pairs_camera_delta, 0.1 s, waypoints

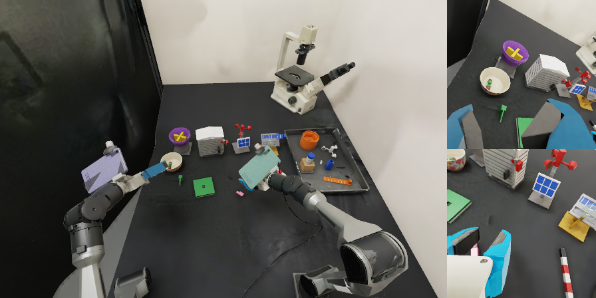R 101 126 916, -40 2 92, 78 -52 35, 40. L -256 53 738, 17 -35 92, 88 -37 -30, 126. Camera 858, -1 -66 -75

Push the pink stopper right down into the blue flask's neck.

R: position x=+10 y=+54 z=-20 rotation rx=-5.6 ry=-6.0 rz=-8.7 grip=+1 | L: position x=+0 y=+0 z=+0 rotation rx=-0.2 ry=+0.1 rz=+0.1 grip=+1
